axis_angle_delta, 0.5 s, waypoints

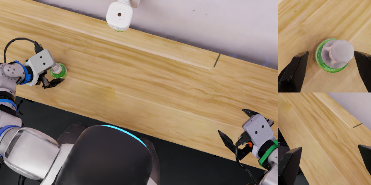R 270 -200 172, 30 76 -58, 92 -38 -2, 80. L 194 303 33, 53 -37 -77, -56 -83 1, 64. Camera 81 -33 1091, 16 8 -98, 47 -88 0

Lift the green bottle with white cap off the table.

right position: 0.0 0.0 0.0
left position: 0.0 -0.2 0.0; rotation: 0.98 -0.19 -0.01 0.3; gripper: 2.3
